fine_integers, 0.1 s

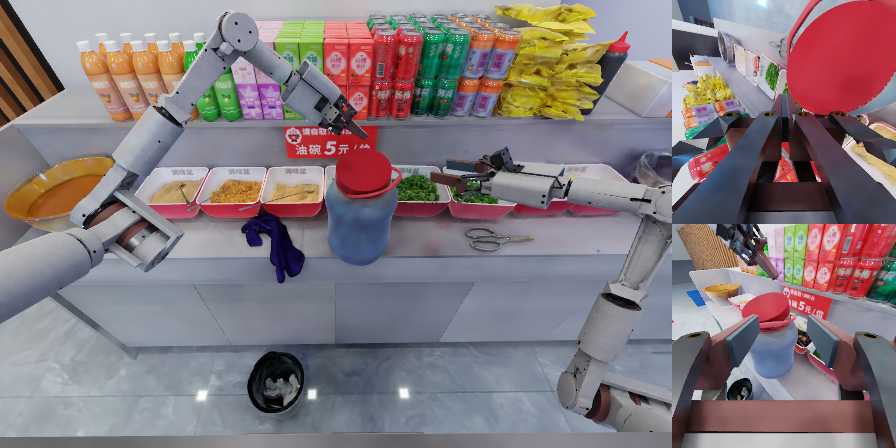R 601 -223 1145, 67 68 -30, 71 -70 0, 54. L 721 -61 1165, 24 -70 -67, -21 63 -74, 0. Base. Head 0 46. Camera 115 -1 1484, 70 0 -71, -1 -100 0
60126,-22336,114497,-20476,-8597,-15078,5353,72090,-6130,116470,-4483,27151,-12103,0,0,0,0,4,7971

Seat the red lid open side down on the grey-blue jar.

60127,-22350,114518,-20475,-8597,-15085,5356,72012,-6374,115184,-4530,27248,-12113,0,0,0,-3,0,7962
